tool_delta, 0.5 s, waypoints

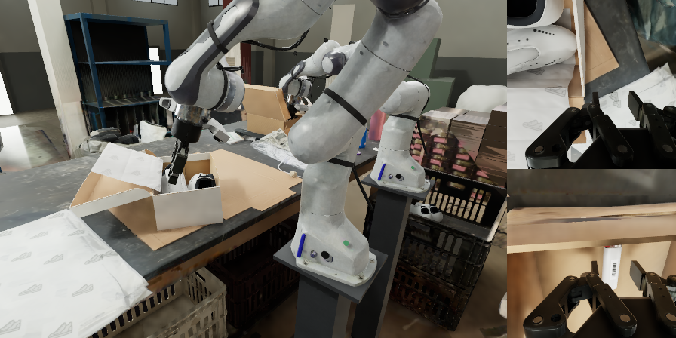R 206 502 1798, -19 98 -5, -72 -17 -67, 46. L -218 342 745, -33 94 -8, 24 0 -97, 42. Camera 540, 0 39 92, 100 -1 0

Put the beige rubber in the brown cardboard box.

R509518371499500500499 L500500500500500500499
